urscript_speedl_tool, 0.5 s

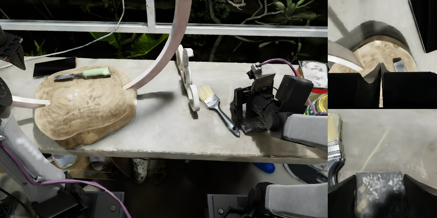R 262 553 338, -22 55 80, 95 -4 29, 72. L -440 425 389, -35 93 7, 20 1 98, 0. Camera 586, -1 87 49, 100 1 0

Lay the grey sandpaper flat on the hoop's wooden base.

speedl(in_tool([-0.001, 0.001, -0.001, 0.01, 0.00, 0.00]), a=5) # right
rq_move(77) # right
speedl(in_tool([0.000, 0.000, 0.000, 0.00, 0.00, 0.00]), a=5) # left
rq_move(255) # left
